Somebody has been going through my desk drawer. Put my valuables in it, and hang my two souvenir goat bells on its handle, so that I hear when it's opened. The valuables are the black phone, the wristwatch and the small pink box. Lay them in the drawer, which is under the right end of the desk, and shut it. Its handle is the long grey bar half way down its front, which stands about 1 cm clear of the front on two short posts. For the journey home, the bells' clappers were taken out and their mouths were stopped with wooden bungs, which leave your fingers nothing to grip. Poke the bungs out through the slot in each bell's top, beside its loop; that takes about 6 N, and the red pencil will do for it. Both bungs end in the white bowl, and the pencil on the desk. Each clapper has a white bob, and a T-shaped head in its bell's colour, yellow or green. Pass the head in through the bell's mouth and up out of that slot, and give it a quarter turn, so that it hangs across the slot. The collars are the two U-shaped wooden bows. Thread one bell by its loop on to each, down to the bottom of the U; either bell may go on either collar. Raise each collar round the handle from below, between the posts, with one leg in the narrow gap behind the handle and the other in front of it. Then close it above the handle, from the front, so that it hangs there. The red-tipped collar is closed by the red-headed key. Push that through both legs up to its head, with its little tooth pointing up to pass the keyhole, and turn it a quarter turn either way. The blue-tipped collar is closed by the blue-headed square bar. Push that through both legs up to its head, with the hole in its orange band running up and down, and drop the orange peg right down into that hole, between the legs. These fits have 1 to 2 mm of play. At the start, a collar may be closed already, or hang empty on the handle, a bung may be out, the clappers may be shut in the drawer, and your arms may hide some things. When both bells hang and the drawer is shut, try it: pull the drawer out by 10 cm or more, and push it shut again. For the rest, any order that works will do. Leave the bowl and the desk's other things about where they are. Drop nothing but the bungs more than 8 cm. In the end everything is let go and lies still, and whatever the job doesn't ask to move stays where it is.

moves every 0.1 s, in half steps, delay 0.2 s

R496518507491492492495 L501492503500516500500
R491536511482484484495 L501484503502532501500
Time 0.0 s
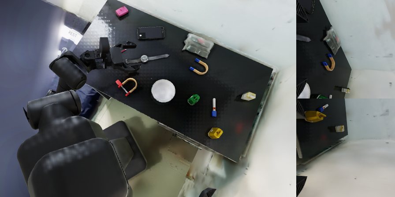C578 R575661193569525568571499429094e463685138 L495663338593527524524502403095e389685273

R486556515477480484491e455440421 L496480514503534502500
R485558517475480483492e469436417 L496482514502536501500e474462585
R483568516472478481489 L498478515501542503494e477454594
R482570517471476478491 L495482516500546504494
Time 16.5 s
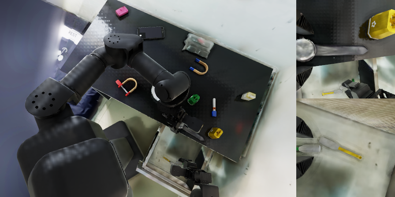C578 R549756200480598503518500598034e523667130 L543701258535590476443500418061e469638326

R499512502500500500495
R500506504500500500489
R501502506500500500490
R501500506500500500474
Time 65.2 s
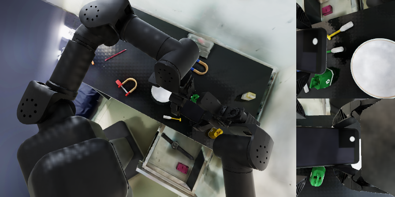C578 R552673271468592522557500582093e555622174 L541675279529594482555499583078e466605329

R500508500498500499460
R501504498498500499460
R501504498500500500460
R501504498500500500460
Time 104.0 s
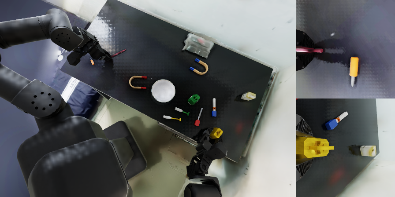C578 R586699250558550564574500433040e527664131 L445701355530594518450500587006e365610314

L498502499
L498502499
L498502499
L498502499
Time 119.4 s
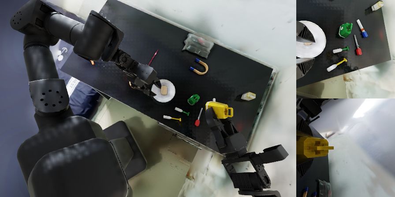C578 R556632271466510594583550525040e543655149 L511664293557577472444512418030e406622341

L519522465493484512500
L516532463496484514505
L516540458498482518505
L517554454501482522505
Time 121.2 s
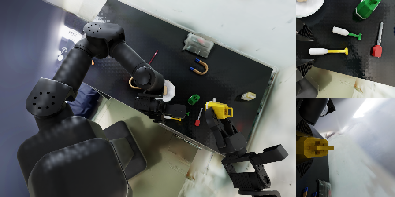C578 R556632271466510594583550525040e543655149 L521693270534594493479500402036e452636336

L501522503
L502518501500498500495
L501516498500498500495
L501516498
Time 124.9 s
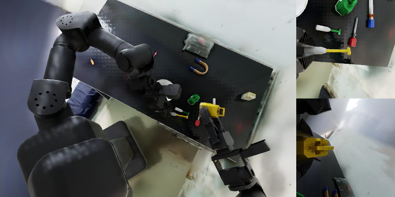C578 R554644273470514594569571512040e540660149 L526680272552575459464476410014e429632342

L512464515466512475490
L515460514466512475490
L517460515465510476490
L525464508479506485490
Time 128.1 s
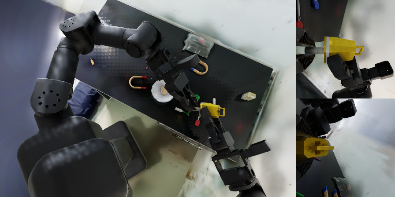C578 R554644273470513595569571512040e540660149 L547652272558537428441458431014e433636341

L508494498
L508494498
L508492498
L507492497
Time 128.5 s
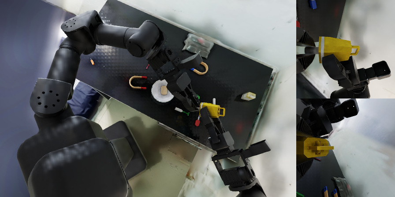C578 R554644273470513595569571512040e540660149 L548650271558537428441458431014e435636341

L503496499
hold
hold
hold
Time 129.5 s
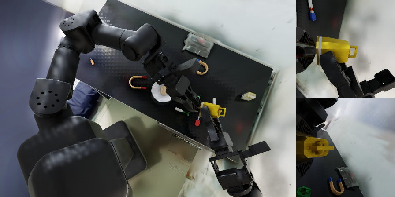C578 R555644273482526595566575492040e541658148 L550650272569545443451472418014e434634341

R497504498475518506490 L497496498527478491490
R497504498477518507490 L499498497527476491490
R498504499477520507490 L499498497527476491490
R498504499475520506490 L499498497529478492490
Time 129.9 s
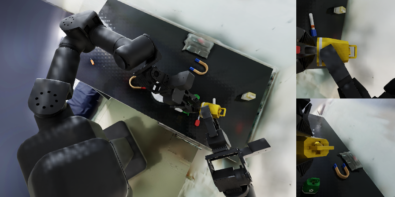C578 R556645272494542591559575469040e543655147 L549649272580550466465493406014e437633341

R498504499476518504490 L501498498529478492490
R497502501478518505490 L501498498527478491490e555516482
R494500501486510503490 L499500497515488495490e533514488
R493498503 L499502494
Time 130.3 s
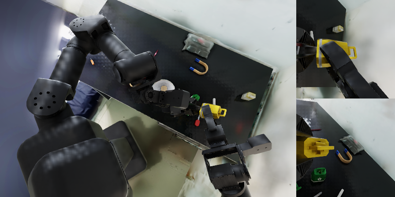C578 R556646272505558582549570447040e545652150 L549649272587549492483515403014e444633339

L496504500
L492506502
L494506501
L497502501
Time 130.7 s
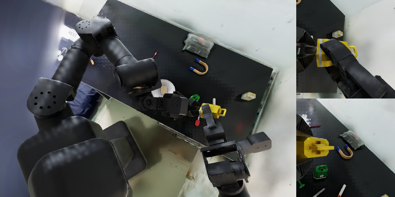C578 R556645272507561579547568444040e546651152 L549649272588548497486519403014e448635338

hold
L498500499500500500516
L501500498500500500516
L501500498500500500514
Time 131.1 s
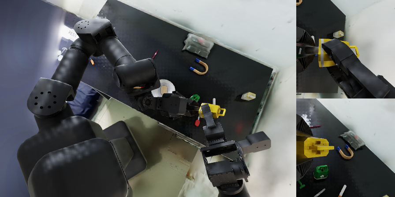C578 R556645272507561579547568444040e546651152 L548650272588548497486519403014e447635338

L500500500500500500506
hold
hold
hold
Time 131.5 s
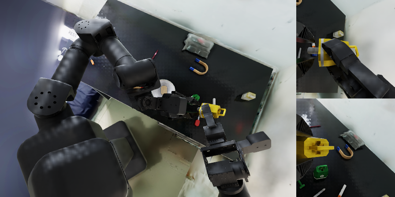C578 R556645272507561579547568444040e546651152 L548650272588548497486519403029e446635338

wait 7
L471496501
L443492505
L446494516494494501500
L458500526489488503500
L490518550474474508500
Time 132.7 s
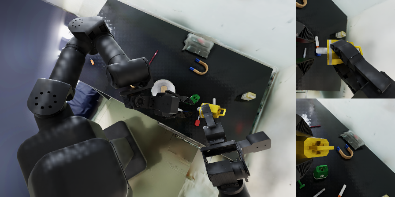C578 R556645272507561579547568444040e546651152 L541649273587548497487518403029e441634340

L520532571462464512500
R486516489505482480490 L535542578457458516500
R472532476510464461490 L535542573455458517500e494536491
R473544464508458456490 L536540564451460515500e499538490
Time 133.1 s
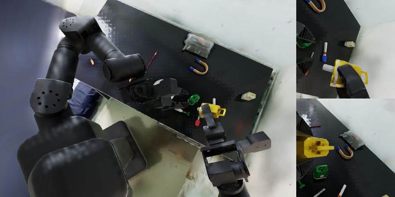C578 R555646272506560580551567446040e546651151 L541653284584554503506497400029e433636341

R473540464508458456490 L538540561450460512500
R474538465509462459490 L538538556453462511500
R475534468511462460490 L539534552456466511500
R476530471509466463490 L537526546460468508496
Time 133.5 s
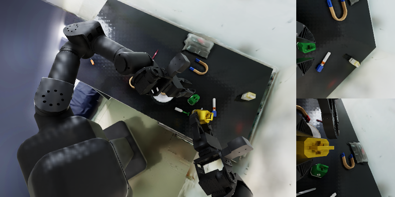C578 R548655265498551586586545475040e542653142 L549662298576565505538462416029e433643339

R478526475508470467490 L535522543464470506500
R477526476507472469490 L534522540466470505500
R475528475507472469490 L534522540466470505500
R472526476508470467490 L536522541466470505500
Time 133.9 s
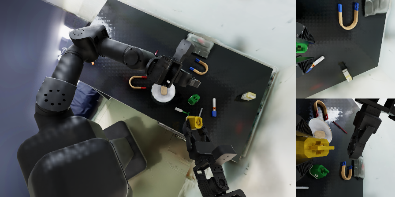C578 R544660261490548587597524498040e537656136 L556666306572569503555446436026e436647337

R471530475505468468490 L538520545466470505500
R466538472507462462490 L543522552461464506500
R463542468510458457490 L547524562458456507500
R457548467507456458490 L546526566457454509500
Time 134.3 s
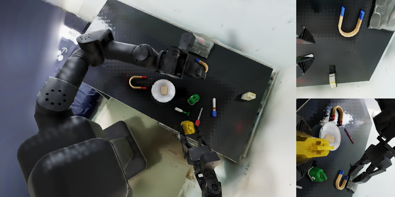C578 R540665256482546587598498521040e531654125 L564670315569572501568435466025e442651334

R462548467507458458490 L545526565457454509500
R480532479505478477490 L540522569459452510495
R494516491e491506495 L535524566459452513495
Re496510502 L526524561459452513495
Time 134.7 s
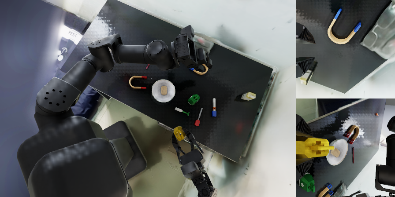C578 R533673250471547583582467547040e526648117 L573675328564577500576436511025e452654329

L518526555458454514500
L507530546458456519500
L499530539458456519500
L490532527457458521500
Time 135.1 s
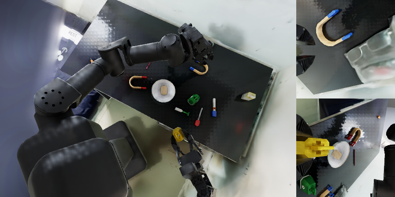C578 R532674250471548583581466548040e525649116 L577681340556583496571455553020e464652323

L483536520455460524500
L489520510474478515500
L498502503493494503500e505486503
hold
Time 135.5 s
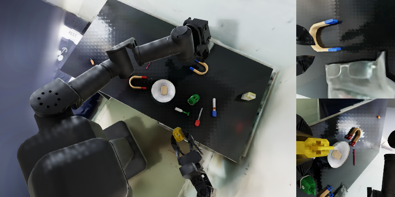C578 R532674250471547583581466548040e525649116 L575688345545588485557484581020e474646319

hold
hold
hold
L508518498
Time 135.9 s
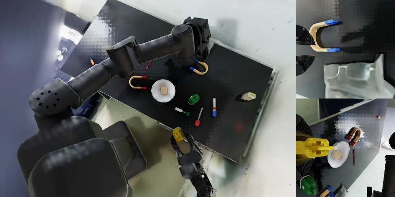C578 R532674250471547583581466548040e525649116 L575688345545588485556486582020e475644319

L514532497
L508528495
L505524496499498502500
L509526496
L509524494
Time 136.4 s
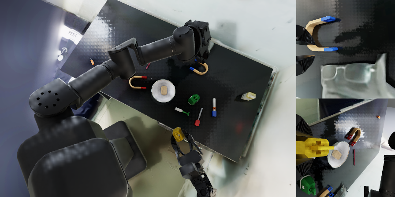C578 R532674250471547583581466548040e525649116 L577693345545588485556485582020e476644317

L504518498
L504514498
L504516498
L502514497
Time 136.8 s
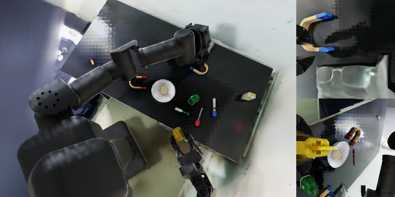C578 R532674250471547583581466548040e525649116 L578697344545588485555486582020e477644315

L501512498
L502514497
L502512497
L502508497500500500495
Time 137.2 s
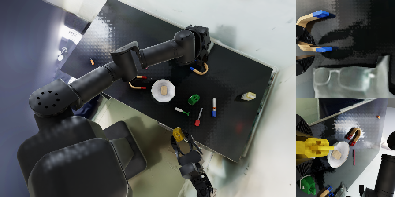C578 R532674250471547583581466548040e525649116 L579699344545588485555485582020e478645315

L501504498500500500495
hold
hold
hold
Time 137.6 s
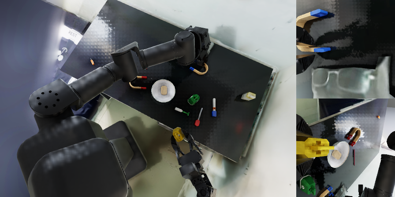C578 R532674250471547583581466548040e525649116 L579700344545588486555485582016e478645314

hold
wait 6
L500500500500500500484
L500500500500500500484
L500500500500500500491
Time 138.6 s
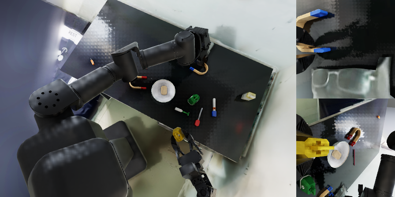C578 R532674250471547583581466548040e525649116 L579700344545588485555486582012e478645314

L497502501500500500493
L497502501500500500493
L499502502500500500493
hold
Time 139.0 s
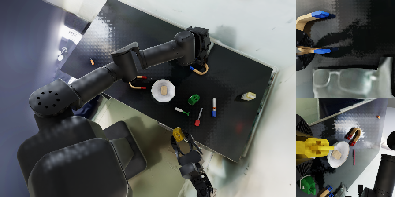C578 R532674250471547583581466548040e525649116 L579700344545588485556485582007e478645314

L498502503
L498502503
L498502503
L498502503
L498502503
L496502502
L498502503
L498502503
L498502503
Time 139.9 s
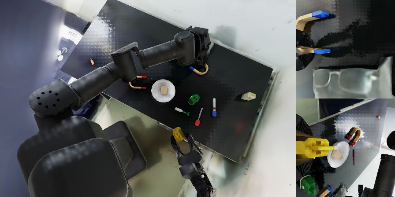C578 R532674250471547583581466548040e525649116 L579700344545588485556485582007e478645314

L499474502
L499444502
L508428495510508492494
L515430488517518484494
L513444471524530477494
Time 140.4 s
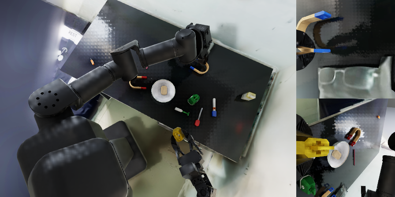C578 R532674250471547583581466548040e525649116 L579693343545588485556485581006e477644316

L518450459530538469494
L511446441532542463494
L503440429530544462494
L492432418529542461494
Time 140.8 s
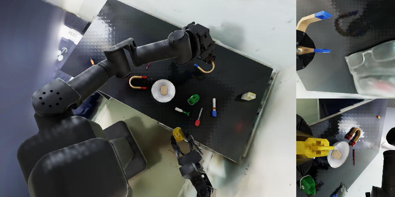C578 R532674250471547583581466548040e525649116 L582681337559580490567459562006e468650321

L484426408525542459494
L472420401522540460494
L463420400519538462494
L455420397516538463494
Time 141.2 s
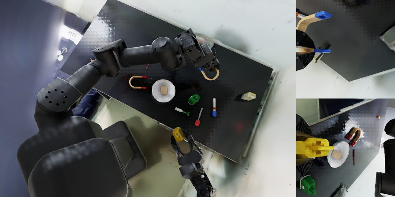C578 R532674250471547583581466548040e525649116 L581667320576563484565430530006e455658325

L450422401516536463494
L446426401513534463494e455526496
L441430401512534465494e463528491
L436434402509532466494
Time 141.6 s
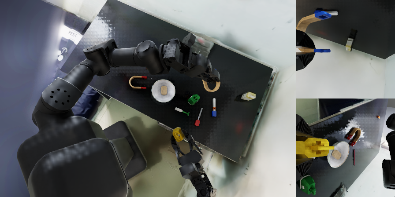C578 R532674250471547583581466548040e525649116 L572651299584544469547412505006e444661327

L433436403510532469494
L427444401509534470494
L424448402507536469494
L419458403506536471494e481518489
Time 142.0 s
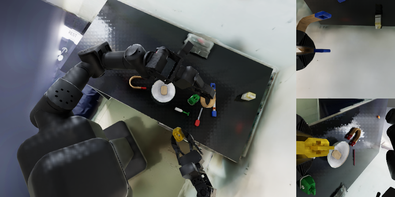C578 R532674250471547583581466548040e525649116 L557636276582524448521403487006e436665326

L415464401506538471494e488520485
L411476403505540473494
L409486407506542475494
L407506410505546480494
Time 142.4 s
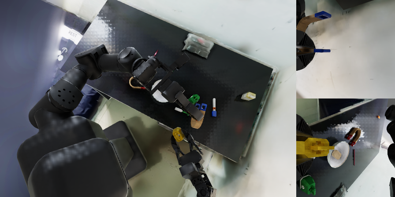C578 R532674250471547583581466548040e525649116 L542629258570512430498402481006e433667325

L403522413505548484494
L408548425505548491494
L411566434506550494494
L425582450508546502494
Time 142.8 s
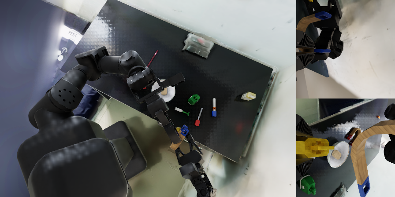C578 R532674250471547583581466548040e525649116 L521632239544507411478404481006e433669324

L432592461510544506494
L472570485509528505494
L510542506502514504494
L514516508
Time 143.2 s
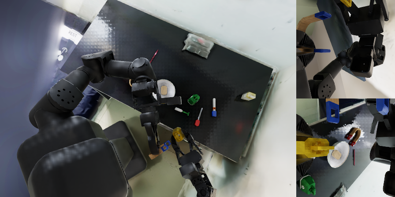C578 R532674250471547583581466548040e525649116 L506649230513513402473405484006e437670322

L506504501
hold
hold
L506494506501502498494
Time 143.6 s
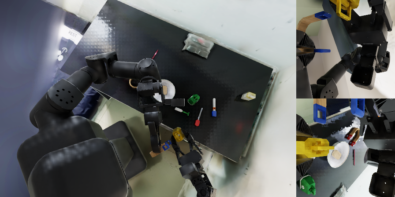C578 R532674250471547583581466548040e525649116 L508653231509514401474405484006e441670321

L512490512
L512488515500502496494
L510490511
L513492510
L512492507
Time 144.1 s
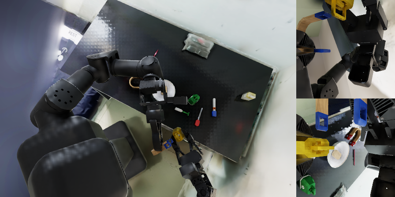C578 R532674250471547583581466548040e525649116 L510652233508514401472405484006e443668322

L509492505e506482513
L509492505e505480515
L510496506
L505498503
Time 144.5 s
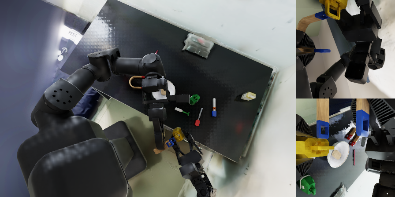C578 R532674250471547583581466548040e525649116 L512650234508514401471405485006e445666323

hold
hold
hold
L503498502
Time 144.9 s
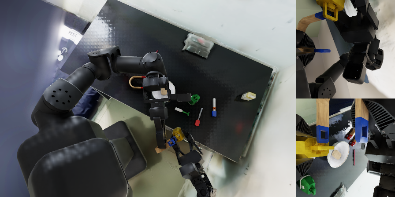C578 R532674250471547583581466548040e525649116 L513650235508514401471406484006e446665324

L506496506500498500494
L510494506
L515492509
L520488513
L524486515
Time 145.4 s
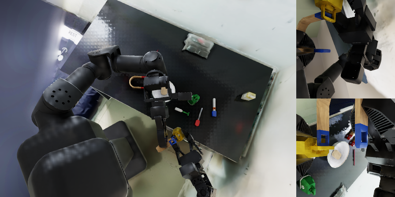C578 R532674250471547583581466548040e525649116 L515649236509514401472406484006e447664324

L530486516e526470511
L533486518e528466512
L531490519
L527490514
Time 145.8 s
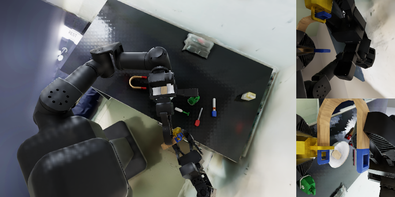C578 R532674250471547583581466548040e525649116 L520647239509514401471405484006e451660325

L522490511
L518492509
R499500497497500505490 L507496504508500484494
R498502496495500509490 L497498498517500468494e499492506
